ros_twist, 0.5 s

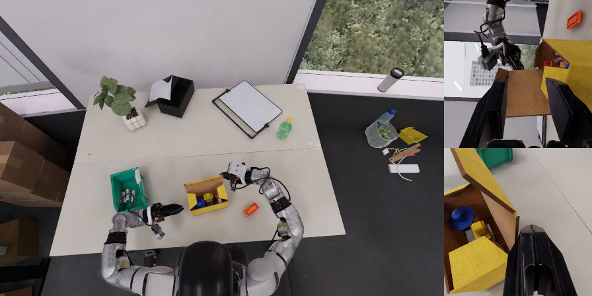R 354 -40 157, 24 84 -48, 96 -28 -2, 0. L 229 119 164, 24 -97 0, -5 -1 -100, 35. Camera 69 -32 1002, 43 -1 -90, -2 -100 0

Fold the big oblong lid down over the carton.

right_twist: {linear: {x: -0.059, y: -0.018, z: -0.009}, angular: {x: 0.00, y: 0.00, z: -0.01}}
right_gripper: {position: 0.000}
left_twist: {linear: {x: 0.000, y: 0.000, z: 0.000}, angular: {x: 0.00, y: 0.00, z: 0.00}}
left_gripper: {position: 0.036}
